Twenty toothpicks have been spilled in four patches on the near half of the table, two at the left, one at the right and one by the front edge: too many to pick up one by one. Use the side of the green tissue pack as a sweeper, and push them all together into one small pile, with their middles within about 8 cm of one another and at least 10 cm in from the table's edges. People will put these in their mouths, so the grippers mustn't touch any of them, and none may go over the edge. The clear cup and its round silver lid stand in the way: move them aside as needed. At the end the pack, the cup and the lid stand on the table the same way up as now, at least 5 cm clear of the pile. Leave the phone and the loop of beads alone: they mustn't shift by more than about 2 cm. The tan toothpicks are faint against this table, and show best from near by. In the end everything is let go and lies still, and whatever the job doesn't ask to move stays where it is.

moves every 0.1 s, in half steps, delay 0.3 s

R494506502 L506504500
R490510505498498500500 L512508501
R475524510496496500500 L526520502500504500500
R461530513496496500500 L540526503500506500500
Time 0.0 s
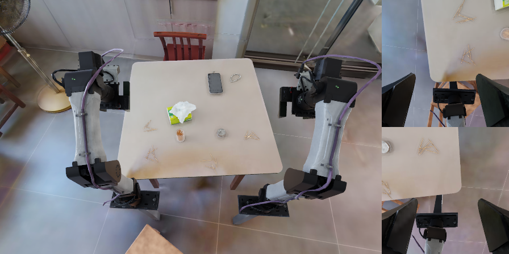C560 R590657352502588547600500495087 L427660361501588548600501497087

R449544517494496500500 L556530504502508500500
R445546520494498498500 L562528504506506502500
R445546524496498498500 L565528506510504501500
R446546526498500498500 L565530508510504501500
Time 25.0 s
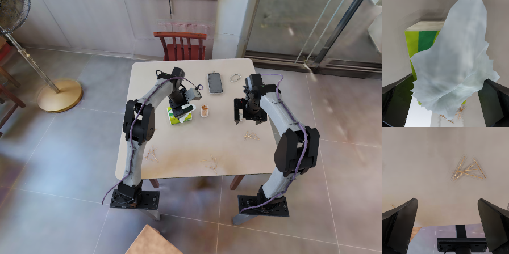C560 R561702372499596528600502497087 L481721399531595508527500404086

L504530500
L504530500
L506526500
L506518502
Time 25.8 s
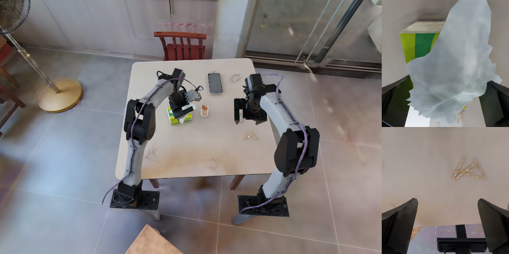C560 R561702372499596528600502497087 L481723398530595507527498404086

L506516502
L504516502
L504516502
L506516502
L506516502
L506516502
L506516502
L504516502
L502514502
L502510504
L504510502
L502508502
L502508504500500502460
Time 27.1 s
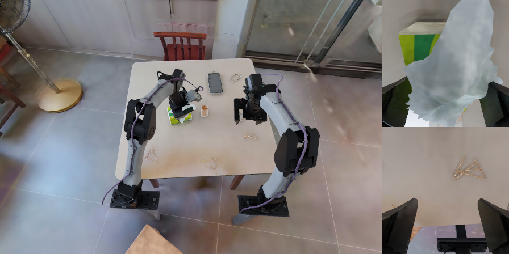C560 R561702372499596528600502497087 L481724398530595506527498404086

L502510502500500502460
L504510502500500502460
L504508502500500502460
L502508502500500502460
L502508502500500502460
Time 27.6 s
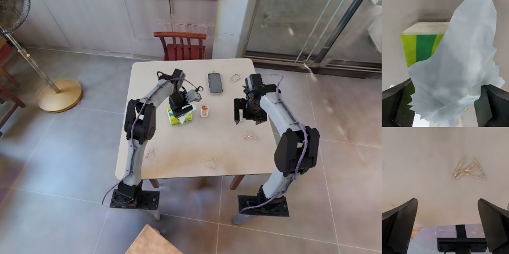C560 R561702372499596528600502497087 L481724398530595506527498404069

L502496504502500500490
L504484504506500500490
L502456506512500497490
L505426508520498495490
L487410509522494493490
L473398510524488492490
L449408509520480495490
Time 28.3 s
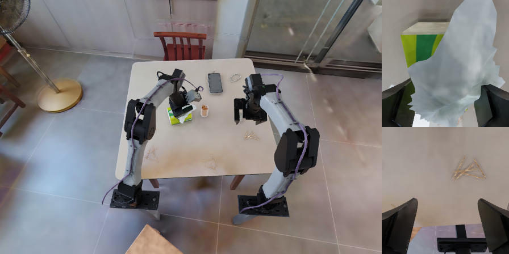C560 R561702372499596528600502497087 L481724398530595507527498404069

L426432509514472497490
L410456504508466499490
L408466502504464502490
L410466502506466502490
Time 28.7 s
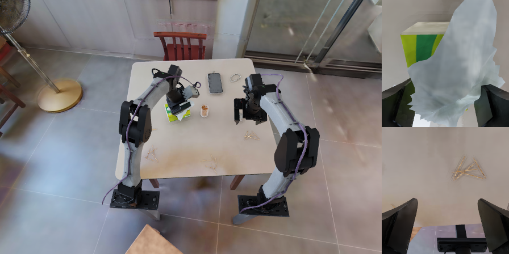C560 R561702372499596528600502497087 L476714399532594514532503405069

L414460504508466501490
L414460500508466501490
L412460502508466501490
L412464502508466501490
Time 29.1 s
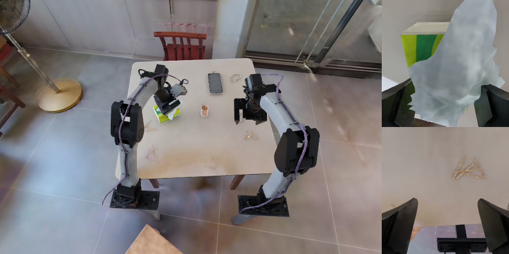C560 R561702372499596528600502497087 L462715397528595515547500412069

L412466500506466504490
L412468500506466504490
L412468498506466504490
L412474496504466502490
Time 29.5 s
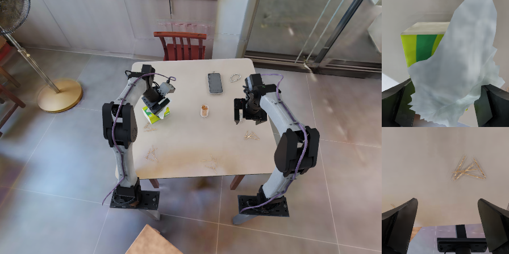C560 R561702372499596528600502497087 L449715397525595518561499421069

L412478496504466504490
L420488495506470504490
L429498495504472504490
L454494497506480504490
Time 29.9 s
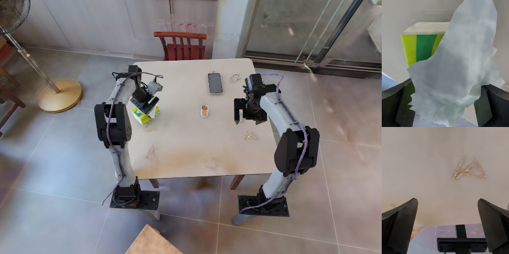C560 R561702372499596528600502497087 L435716397522595520573498432069

L470498506508486503490
L482508507508490503490
L486508507508492503490
L486508507508494503490
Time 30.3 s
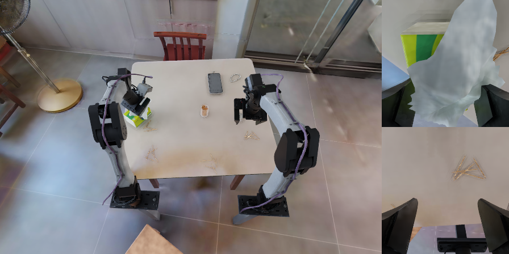C560 R561702372499596528600502497087 L427719395519596521580497439069

L487506511508494503490
L487506511508494503490
L487506509508494503490
L486508507506494504490
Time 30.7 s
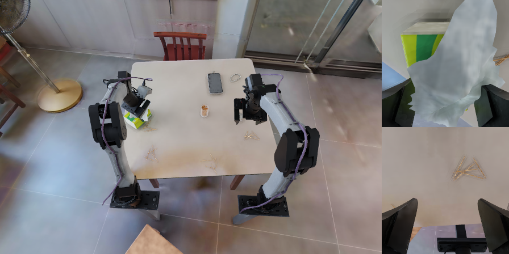C560 R561702372499596528600502497087 L427723395519596521580497440069

L488504507506494504490
L488506507504494504490
L488512505504494504490
L488512505504494504490
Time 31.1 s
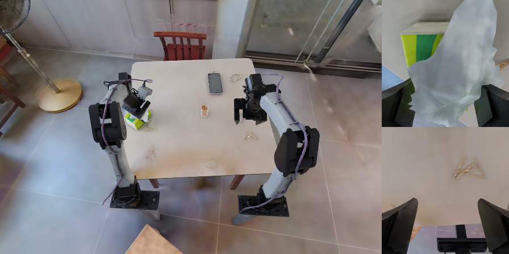C560 R561702372499596528600502497087 L427724395519596522580498440069

L488510505504494504490
L488510505504494504490
L488510505504494502490
L488510505504494502490
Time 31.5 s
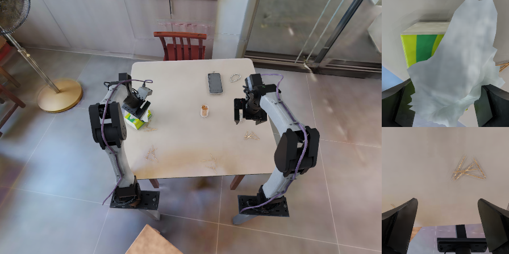C560 R561702372499596528600502497087 L427725395519595523580498440069

L488510505502496502490
L488510505502496502490
L488510505502496504490
L488510505502496504490
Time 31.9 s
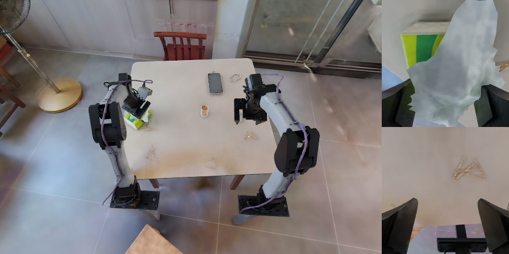C560 R561702372499596528600502497087 L427725395519595523580499440069

L496510500502494502490
L502508494502492502490
L521506481502488502490
L540504467502484502490
L557504454498480502490
L579506445496480500490
L590508440494480496490
L590510440494478494490
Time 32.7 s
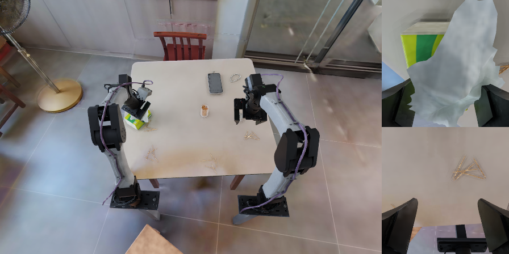C560 R561702372499596528600502497087 L428724393515595529583504445069

L588512442494478494490
L586512442494478494490
L587512444494478494490
L589512446494478494490
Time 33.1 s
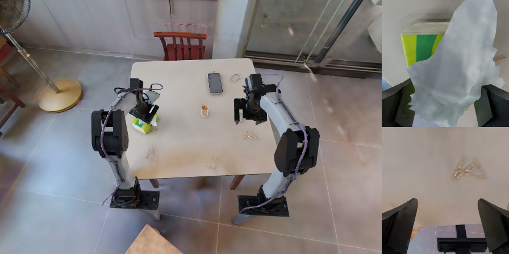C560 R561702372499596528600502497087 L441724386512595529587504450069

L589512446494478496490
L589510448494478496490
L589512448494478496490
L585512448494478496490
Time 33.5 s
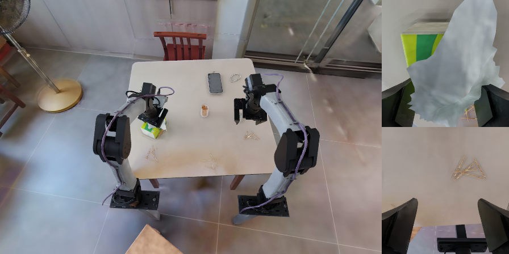C560 R561702372499596528600502497087 L453724380511595530590504456069

L583512448496480496490
L583512448496480496490
L585510450496480496490
L585510454496480498490
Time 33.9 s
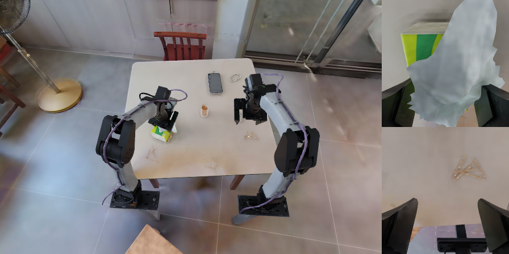C560 R561702372499596528600502497087 L466724375509595530592503462069

L583510456496480498490
L582510461494480500490
L582510469496480500490
L582510473496482502490
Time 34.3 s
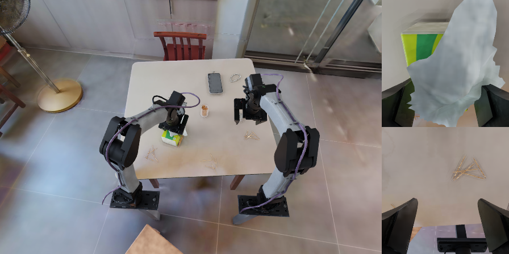C560 R561702372499596528600502497087 L479724369509595531594502466069

L570510473496484502490
L561510476496484502490
L537512482496486504490
L521512489496490504490
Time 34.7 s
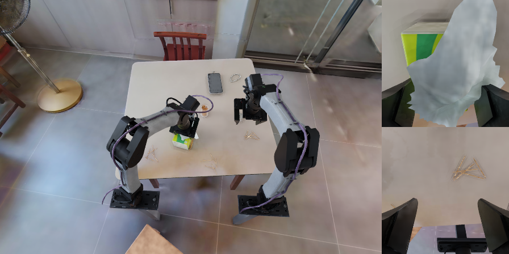C560 R561702372499596528600502497087 L492724365509595531595500470069

L503506492498492504490
L496502496498494504490
L480482499498496504490
L466464502
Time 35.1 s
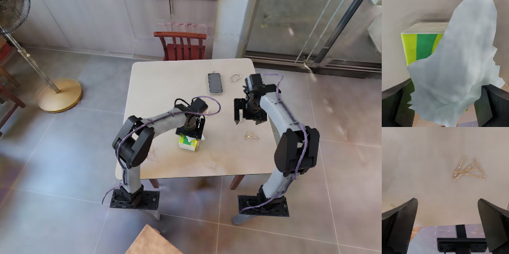C560 R561702372499596528600502497087 L497724364508595531597500474069

L454444501498496504490
L440424500498496504490
L427418493500492504490
L431416487504490500490
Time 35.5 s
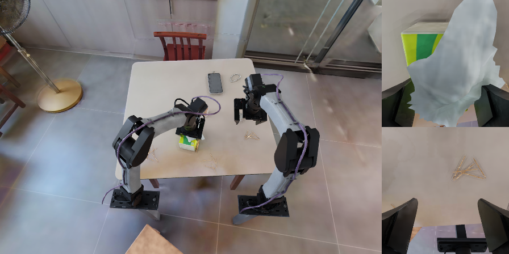C560 R561702372499596528600502497087 L495724364507595530597500475069

L428426479508486497490
L420444469506482500490
L411462458502480502490
L409470458500478502490
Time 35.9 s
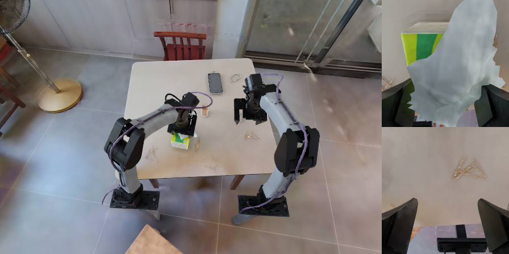C560 R561702372499596528600502497087 L485715363505595530598501482069

L411474460502476502490
L413478462504476500490
L413482460504476500490
L413486460502474500490
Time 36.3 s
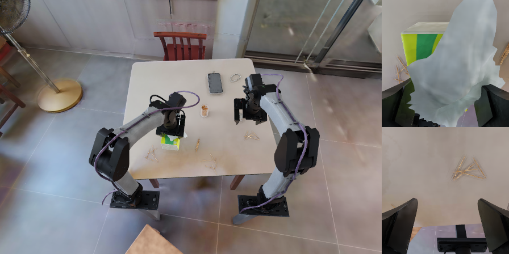C560 R561702372499596528600502497087 L472712357501596529600501491069

L415488460502476500490
L417488459502476500490
L417490459502478502490
L417490457502480502490
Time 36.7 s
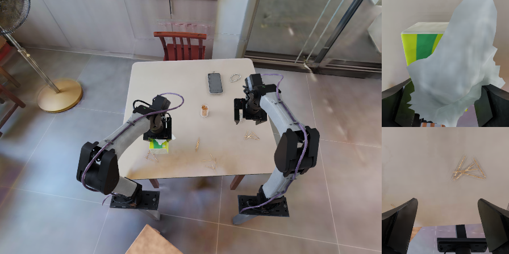C560 R561702372499596528600502497087 L458711352497596529600501505069

L419494457502482502490
L421496455502484502490
L423502457502486500490
L425506457500486500490
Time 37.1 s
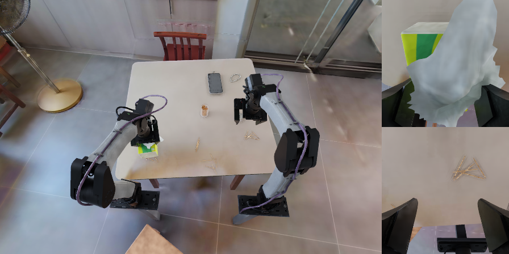C560 R561702372499596528600502497087 L444711347493595529598501520069

L431514460500488500490
L439518464502490500490
L462512476
L477518489
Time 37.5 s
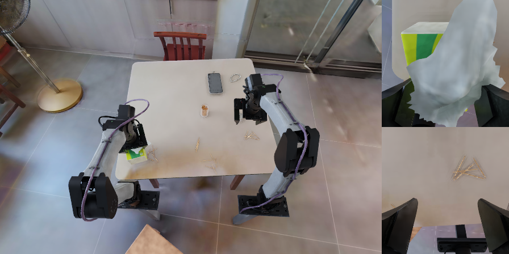C560 R561702372499596528600502497087 L431713340489596527594502533069

L488524503508504501490
L490524505508504501490
L493520511510502501490
L493516516512502501490
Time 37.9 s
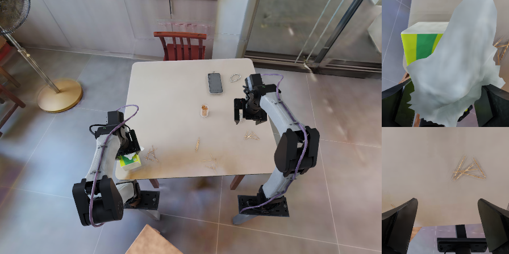C560 R561702372499596528600502497087 L426717335488596524593502536069

L495516516510502501490
L495516514510502501490
L495514514508502501490
L497510512508502501490
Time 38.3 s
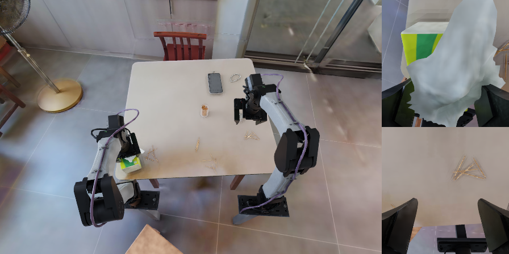C560 R561702372499596528600502497087 L426721335489596524593502535069

L497510512506500502490
L497512510506500502490
L497512508
L496510506
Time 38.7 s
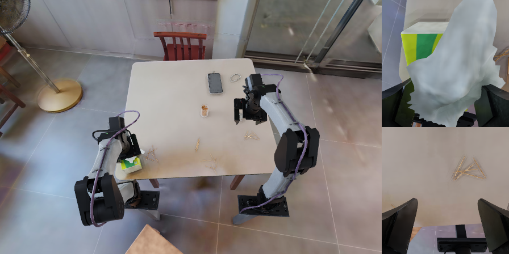C560 R561702372499596528600502497087 L426723335488596526594502535069

L496508506
L498506504
L498506504
L498506504
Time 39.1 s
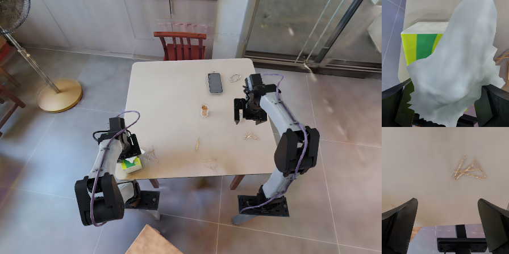C560 R561702372499596528600502497087 L426724336488596527594502535069

L498506504
L498506504
L498506502
L498506502
L498506502
L498504502
L506504506
L515504509502502500490
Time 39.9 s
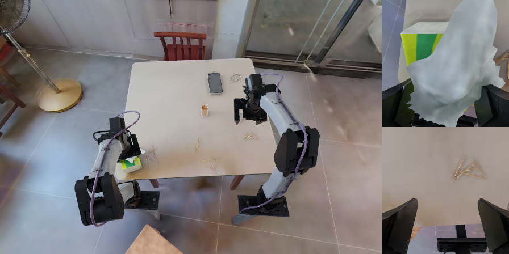C560 R561702372499596528600502497087 L426724336488596527594502535069

L535506518502504500490
L554506525502506500490
L572504529502506498490
L582504533502504494490
L588504532502500494490
L592504532501498492490
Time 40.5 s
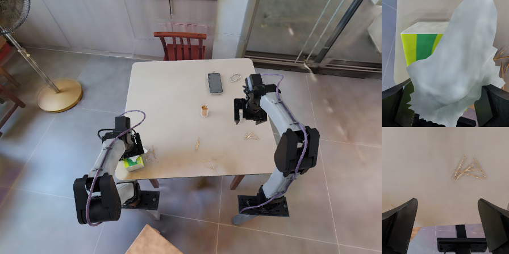C560 R561702372499596528600502497087 L431724339486595529596505529069

L594504532501496490490
L594506530501496490490
L594506528501498492490
L596508526501498492490
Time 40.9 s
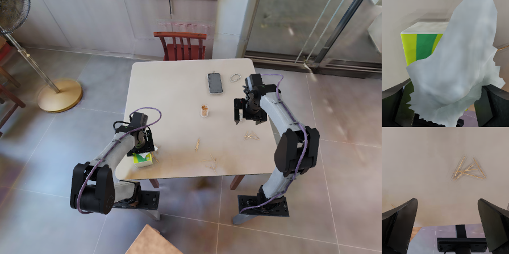C560 R561702372499596528600502497087 L443724344487595529597506523070

L596510522499500492490
L596510522499498490490
L598510522499500492490
L598510520499500492490
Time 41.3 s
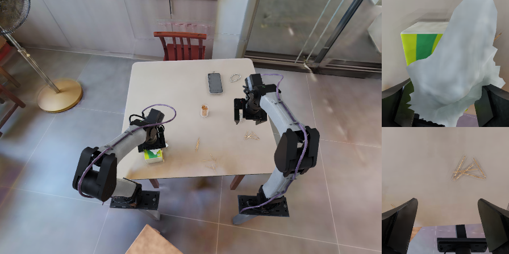C560 R561702372499596528600502497087 L455724348488595530598506520070

L597510518500500494490
L595510516500500494490
L595510516
L595510514498498496490
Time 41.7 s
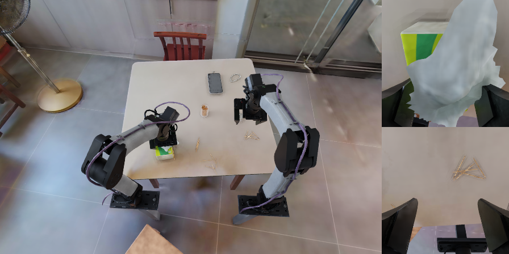C560 R561702372499596528600502497087 L468724352491595530599505516070

L595510514498498496490
L591512510498500498490
L587512506
L582512505498500500490
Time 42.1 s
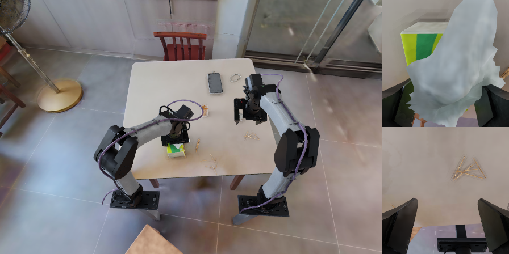C560 R561702372499596528600502497087 L482724355493595531599503514070

L564512502
L546512497
L524510494
L514508493
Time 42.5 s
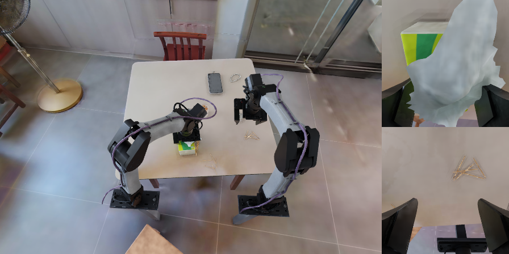C560 R561702372499596528600502497087 L495724358496595531599501511070

L499498492
L487486491
L471482488
L461478487
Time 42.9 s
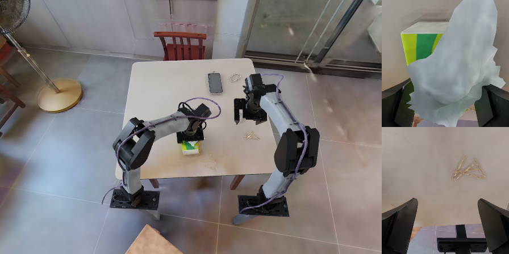C560 R561702372499596528600502497087 L496725358495595531599501512070

L453476483498500500490
L455476487
L461484491
L469488492
L471490492500504498490
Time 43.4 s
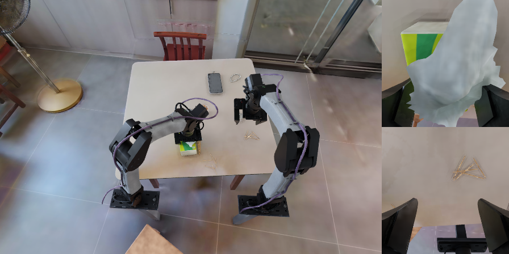C560 R561702372499596528600502497087 L492724356495595530599501513070

L471492492
L472494494
L476498494
L480504493
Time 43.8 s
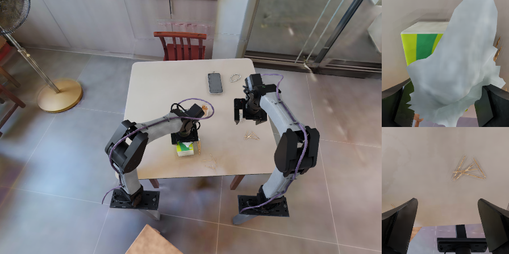C560 R561702372499596528600502497087 L489724356497595530599500512070

L482502493
L482500493
L482500493
L482500493
